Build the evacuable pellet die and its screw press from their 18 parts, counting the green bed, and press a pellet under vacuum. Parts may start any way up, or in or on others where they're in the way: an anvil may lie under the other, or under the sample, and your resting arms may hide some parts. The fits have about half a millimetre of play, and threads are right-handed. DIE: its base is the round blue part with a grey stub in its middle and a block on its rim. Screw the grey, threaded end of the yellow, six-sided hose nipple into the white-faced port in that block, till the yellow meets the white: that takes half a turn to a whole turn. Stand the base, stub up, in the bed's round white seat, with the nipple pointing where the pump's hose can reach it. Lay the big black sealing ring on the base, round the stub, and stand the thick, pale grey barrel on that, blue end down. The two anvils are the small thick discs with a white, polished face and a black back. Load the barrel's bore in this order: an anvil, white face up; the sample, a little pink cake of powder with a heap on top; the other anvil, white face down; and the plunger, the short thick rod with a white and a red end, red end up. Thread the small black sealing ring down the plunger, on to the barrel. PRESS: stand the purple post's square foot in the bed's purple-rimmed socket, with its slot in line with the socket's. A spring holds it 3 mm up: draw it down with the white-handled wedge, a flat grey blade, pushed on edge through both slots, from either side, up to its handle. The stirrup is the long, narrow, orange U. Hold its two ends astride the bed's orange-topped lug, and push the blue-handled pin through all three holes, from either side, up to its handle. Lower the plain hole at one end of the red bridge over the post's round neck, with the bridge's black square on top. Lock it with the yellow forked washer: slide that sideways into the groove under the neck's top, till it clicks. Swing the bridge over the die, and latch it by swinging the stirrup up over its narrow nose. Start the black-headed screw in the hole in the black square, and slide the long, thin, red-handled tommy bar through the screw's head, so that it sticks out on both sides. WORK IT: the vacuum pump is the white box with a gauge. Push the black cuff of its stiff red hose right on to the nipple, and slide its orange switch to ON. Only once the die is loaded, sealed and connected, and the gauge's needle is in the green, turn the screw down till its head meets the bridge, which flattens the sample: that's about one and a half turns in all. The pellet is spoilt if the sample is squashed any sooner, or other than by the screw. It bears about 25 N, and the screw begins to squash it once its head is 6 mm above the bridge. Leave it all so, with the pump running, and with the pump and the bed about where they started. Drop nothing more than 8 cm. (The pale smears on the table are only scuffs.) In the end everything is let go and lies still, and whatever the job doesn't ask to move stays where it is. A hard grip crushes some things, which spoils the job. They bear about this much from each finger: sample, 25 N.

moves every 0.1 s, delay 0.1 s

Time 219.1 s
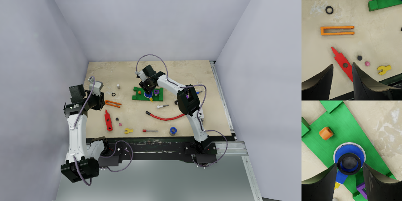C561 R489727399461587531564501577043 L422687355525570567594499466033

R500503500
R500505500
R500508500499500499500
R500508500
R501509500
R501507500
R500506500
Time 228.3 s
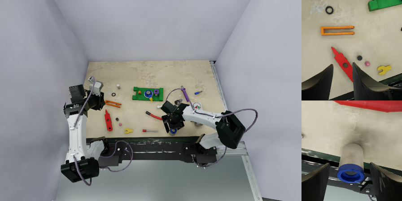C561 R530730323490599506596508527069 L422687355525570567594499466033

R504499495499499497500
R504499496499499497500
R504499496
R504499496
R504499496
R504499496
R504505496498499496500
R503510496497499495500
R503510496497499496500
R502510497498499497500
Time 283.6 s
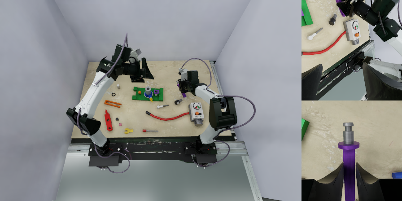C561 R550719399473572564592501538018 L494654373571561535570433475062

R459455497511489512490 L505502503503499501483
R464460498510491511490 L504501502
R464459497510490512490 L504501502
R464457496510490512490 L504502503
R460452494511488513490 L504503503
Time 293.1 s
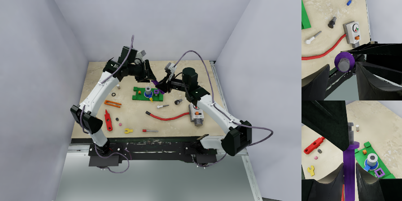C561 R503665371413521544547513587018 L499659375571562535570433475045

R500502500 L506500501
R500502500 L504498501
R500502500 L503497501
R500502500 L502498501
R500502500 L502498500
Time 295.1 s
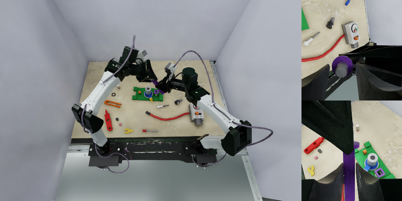C561 R503666371413522543547513587018 L501660376572560534569432474045

L503502501
L502501500
hold
L500497500
L500497500
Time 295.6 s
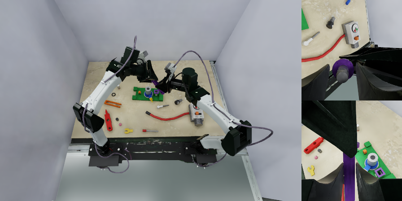C561 R503666371413522543547513587018 L502661376572561533569432475045

L500497500
L500497500
L500497500
L500497500
L500497500
L500497500
L500497500
L500497500
L500498500
L500498500
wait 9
L499499500500499500476
L499499500500499500476
L499499500500500500483
L500499500500500500488
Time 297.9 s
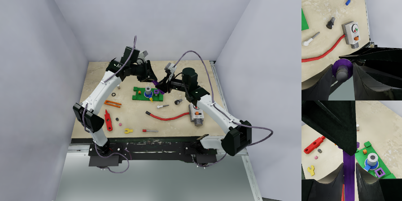C561 R503666371413522543547513587018 L502661376572561534569432475034

L500499499500500500488
L500499499500500500488
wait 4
R500500500500500500514
R500500500500500500512
R500500500500500500511
L500498501
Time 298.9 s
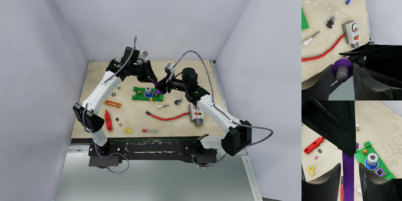C561 R503666371413522543547513587030 L502661376572562533569432475034

L499498502
L499498502
L500498502
L500498502
L499498502
L499499502
L499499502
L499499502
L499499502
L499499502
L499499502
R511498496498501500500 L499499502
R522495491497502499500 L500499502
R535492485495504499500 L500499502
R544490478494504499500 L500499502
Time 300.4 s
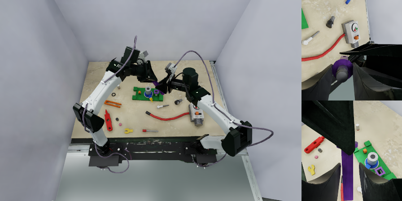C561 R506665370413522545548514586030 L502661376572561533569432475034

R548498479492507497500 L500499502
R549509484491509494500
R539519489490508493500
R539528494490509491500
R540532497490510489500
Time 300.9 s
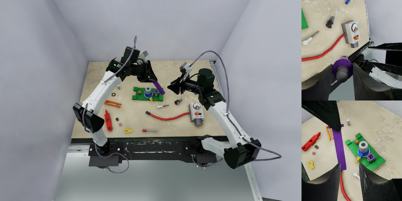C561 R523662367420526554559516579030 L502660376572561533569432475034

R540531499492511489500
R543529499493513488500
R545529497493513487500
R545527496493513488500
R547528494493514487500
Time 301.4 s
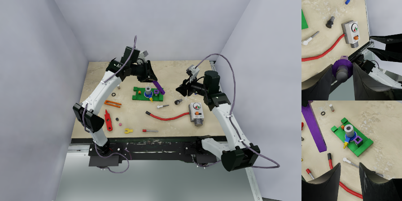C561 R538669368433539563572514568030 L502660376572561533569432475034

R547529490492514487500
R544528488492513487500
R545528485491513487500 L501507507503497504490
R545529483490513487500 L503514514504495507490
R540527482490511488500 L504517517505494509490
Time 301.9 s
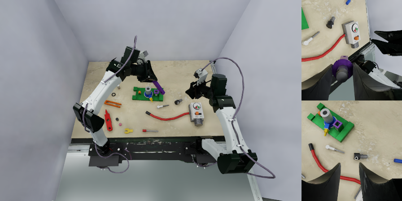C561 R553676366450550571584509553030 L502662377570562535571434476034

R538526480489510489500 L507525522508492513490
R536525478489509489500 L508530526510491517490
R527520481491507492500 L505522521510493514490
R523518481492506493500 L503522525511492516490
R520517481492505493500 L500523527513490518490
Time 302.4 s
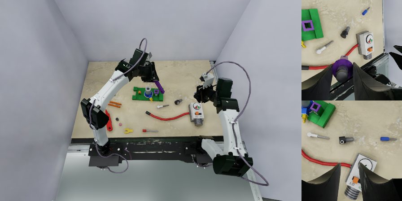C561 R564682362464560571590504543030 L504672384556570544583447479034

R520516481492505494500 L501524529515489520490
R519516482492505494500 L502527529516488522490
R515514483493504495500 L500527527516488524490
R512513484493503496500 L497523528517487524490
R511512485494503496500 L494517526518488523490
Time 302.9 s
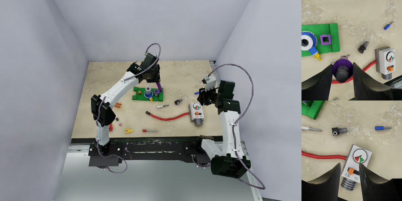C561 R569685359471565570593501538030 L507684393533574558594471483034

R510511486494502497500 L492512523517488522490
R508510487495502497500 L492512518514490518490
R507509489495502498500 L493512515512492515490
R506508490496501498500 L492509510509494511490
R505507491496501498500 L492509507506496509490
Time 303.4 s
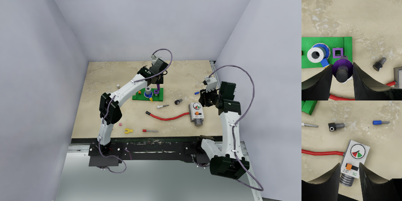C561 R571686357473567569593500536030 L508690398515570570599490489034

R504507491496501498500 L492513504504497508490
R503507491496501499500 L493516502502498508490
R503507491496500499500 L493520500501498508490
R503506492497500499500 L493521499500498508490
R502506492497500499500 L493518498500498508490
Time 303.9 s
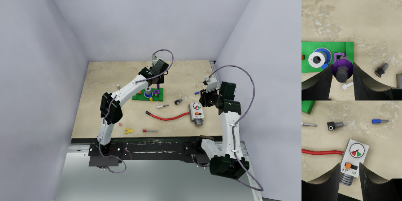C561 R572686357474567569594499535030 L508691400513569572599491490034

R502506492497500499500 L493516498500498508490
R502506492497500499500 L493515498500498507490
R502506492497500499500 L493514498500498507490
R502506492497500500500 L494514498501499507490
R502506492496500500500 L494513498501499507490
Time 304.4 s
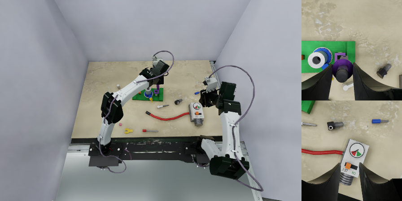C561 R572686357474568569593499536030 L508693400512569571599492491034

R502505493497501500500 L493512498501499507490
R501504494 L493511497501498507490
R501504495 L492511497501498507490
R501504495 L492511497500498507490
R501504495 L493511497500499507490
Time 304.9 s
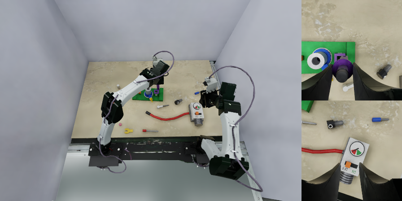C561 R572687356475568569594500535030 L508694401512569571599492491034

R501503496 L493511496500499507490
R501503496 L493510496500499506490
R501503496 L493509496500499506490
R501503496 L492509496501499506490
R501503496 L492509496500499506490
R501503497 L492509496500499506490
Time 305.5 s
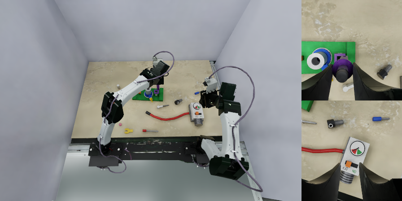C561 R572687356474569568594500535030 L508695401512569571599493491034

R501502497 L493506496501499506490
R502502498 L493506496501499506490
R501502498 L493506496501499506490
R501502498 L493506496501499506490
R501502498 L492506496501499506490
R501502498 L493506496500499506490
R501501498 L494502498501499504490
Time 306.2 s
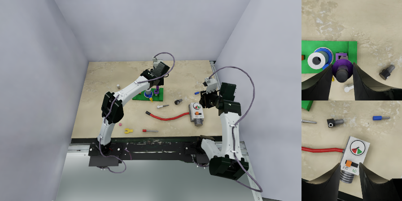C561 R572687356475569568594500535030 L507697400510570571599495491034

R501501498 L495499499501499503490
R501501498 L495499499
R501501498 L496499499
R501501498 L496499499
R501501499 L496499499
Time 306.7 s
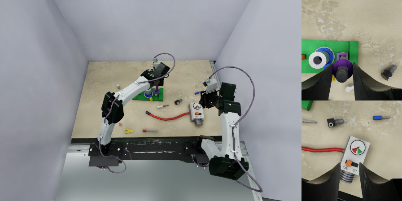C561 R572687355475569568594500535030 L507697400509570571600496491034

L496499499
L496499499
L496499499
L497500498
L498500498
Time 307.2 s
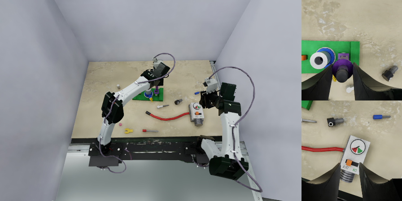C561 R572688355475569568594500535030 L507697400508569572600497492034

L498500498
L498500498
L498500498
L498500498
L498500498
L498500498
L498500498
L499500498
L499500498
L499503499
L499506499499500501490
L499506499
L499508499
L500510499498500502490
L500511499
L500511500
L500510500
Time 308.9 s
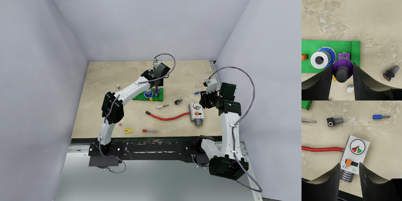C561 R572688355475569568594500535030 L506698400507570572600498492034

L500508500
L500508500
L500508500
L500508500
L500508500
L500508500
L500507500
L500505500
L500503500
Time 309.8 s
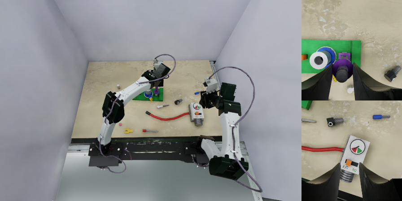C561 R572688355475569568594500535030 L506699400506570571600499492034

hold
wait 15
L500502500
L501504500499500501490
L501505501
L502504502
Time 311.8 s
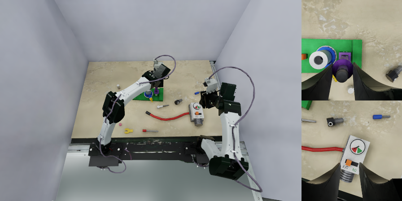C561 R572688355475569568594500535030 L507701400506571570600500492034

L501504501
L500502501
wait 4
L500504501
L500510501
L500509501
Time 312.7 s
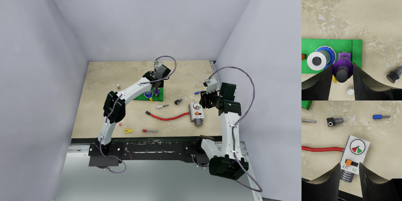C561 R572688355475569568594500535030 L507703400505571570600500492034

L500510501
L500509501
L500510501
L500511501500499500490
L500513500
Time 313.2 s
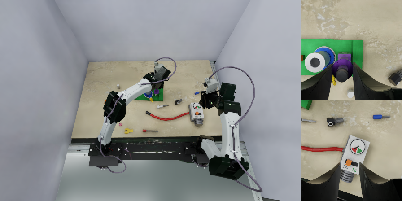C561 R572688355475569568594500535030 L507705400505570571600501492034

L500514500
L499515500
L499516499
L499517499497500498490
L499517498496501499490
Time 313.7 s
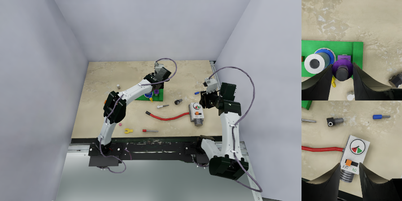C561 R572688355475569568594500535030 L507706401504568573600501493034

L499517498496501499490
L500517498496501499490
L500517498496501499490
L500517498496501499490
L500517498496501499490
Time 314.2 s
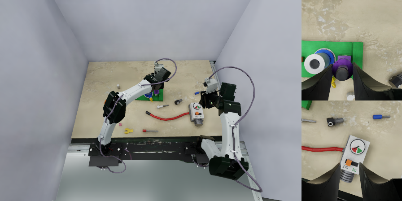C561 R572688355475569567594500535030 L507706401504568573600501493034

L500518498495501499490
L500518498495501499490
L500517498495501499490
L501517497495501499490
L501517497495501499490
L501517497495501499490
L500517498495501499490
L500510499497500500490
L501503499499500500490
L501503499
L500504500
L499503501499500500526
L499504501499500500526
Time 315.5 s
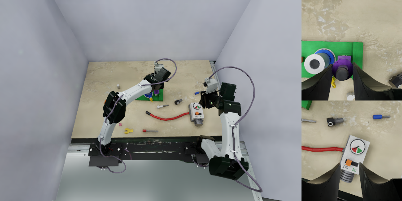C561 R572688355475569567594500535030 L507706401504568573600501493036

L499504501499500500522
L499503500
L498503500
L498503500
L498503500
L498503500
L498503500
L498503500
L498503499
L499502499
L499502498
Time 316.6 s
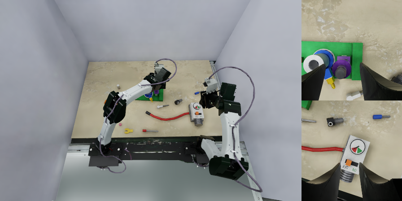C561 R572688355475569567594500535030 L507706401504568573600501493059

L500501499
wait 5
L500487499501500498500
L500473499503501496500
L502452497503504496500
L504431496503507496500
L505417490502514498500
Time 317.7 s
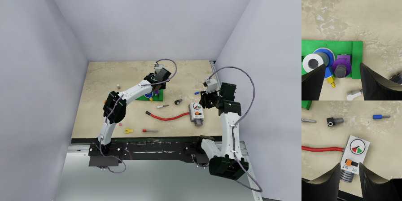C561 R572688355475569567594500535030 L508703400506569572600501491059

L502430491502512498500
L496442482498517503500
L494462475495521506483
L496467473494526507483
L498477472495528506488
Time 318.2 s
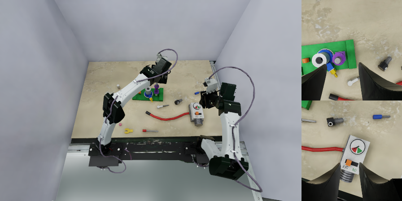C561 R572688355475569567594500535030 L511686397519571568596501472042

L498480470495530505500
L500476470497531502500
L499475469498532501500
L499476469499532500500
L500479469500532500500
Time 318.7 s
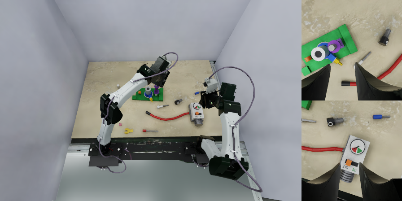C561 R572688355475569567594500535030 L511686389534578553581504442042

L501483469501533499500
L502485469502533498500
L504494471502533496500
L507500474504533494500
L510510481505528492500
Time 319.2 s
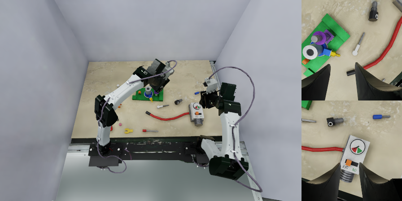C561 R572688355475569567594500535030 L510690378547581534556502417042

L513516487506524491500
L516518493506520490500
L516504499507515490500
L513503500507512490500
L511507500507510490500
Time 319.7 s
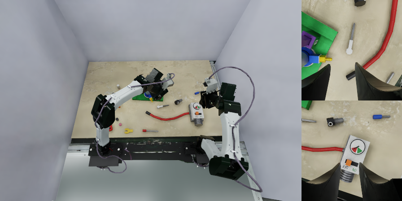C561 R572688355475569567594500535030 L512704374554581522538500408042

L507520496506509491500
L506511497505508492500
L507506497506507490500
L509502499508507489500
L506503497507507490500
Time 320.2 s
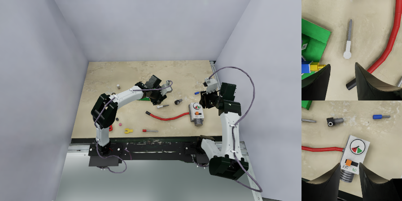C561 R572688355475569567594500535030 L511719371557580519532499405042

L506503497506506492500
L509496500506505491500
L510493502506505491500
L508495501504504493500
L508495501504504494500
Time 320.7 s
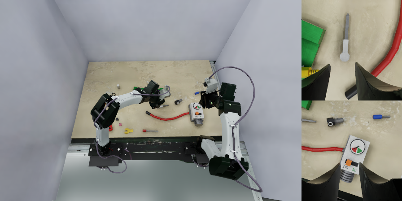C561 R572688355475569567594500535030 L510726369559579518529500404042

L508495501503503494500
L506498500502503495500
L506500500502503496500
L506500500501503496500
L505502499501503496500
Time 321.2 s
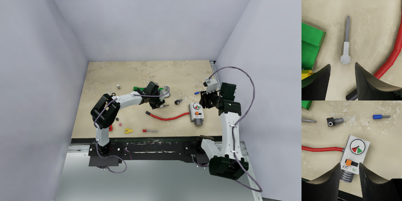C561 R572688355475569567594500535030 L510727370561577520529502404042

L505504498500503497500
L504505498500503497500
L504504499500503498500
L504501499500503497500
L504499498500503497500
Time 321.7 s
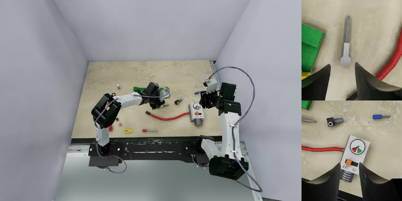C561 R572688355475569567594500535030 L510729370561577520529502404042

L504498498500503497500
L504498498500503497500
L504498498500503497500
L504498498500503497500
L503498498500503497500
L503498498500503498500
L503499498500503498500
L503498498500503498500
L503498498500503498500
L503498498500503498500
L503498498500502498500
L504504498499502499500
L504509498
L504510498498502500500
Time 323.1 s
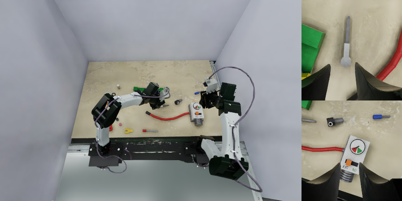C561 R572688355475569567594500535030 L511730370560577519529502404042

L504509499
L504506500499502499500
L505502500
L506502501500502499500
L506502501
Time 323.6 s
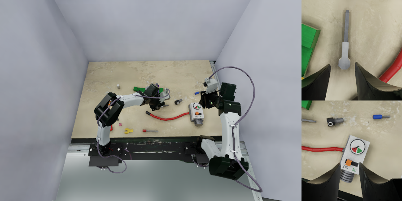C561 R572688355475569567594500535030 L510735369558579517528500404042

L506501502
L506499503501501498500
L507497503
L507497503501501498500
L507497503
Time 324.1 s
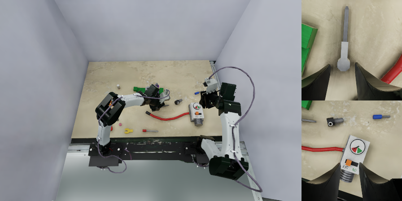C561 R572688355475569567594500535030 L510737369558580516528499404042

L506497503
L506497503
L506497503
L506497503
L506497503
L506497503
L505497502
L503497500
L502497500
